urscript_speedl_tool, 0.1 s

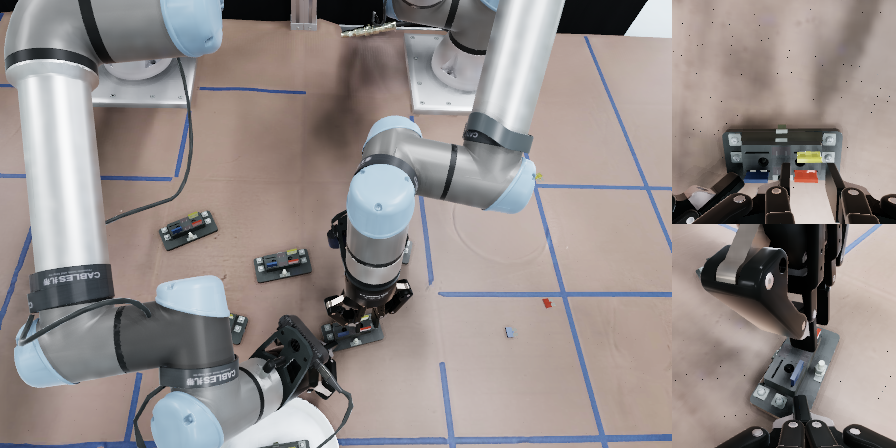R 35 778 218, 55 68 49, 66 0 -75, 0. L 93 758 256, 5 99 -15, 97 -1 26, 28. Camera 798, 5 86 50, 100 -6 0

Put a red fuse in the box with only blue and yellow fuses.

speedl(in_tool([0.000, 0.000, 0.000, 0.00, 0.00, 0.00]), a=5) # right
rq_move(254) # right
speedl(in_tool([0.000, 0.000, 0.000, 0.00, 0.00, 0.00]), a=5) # left
rq_move(164) # left
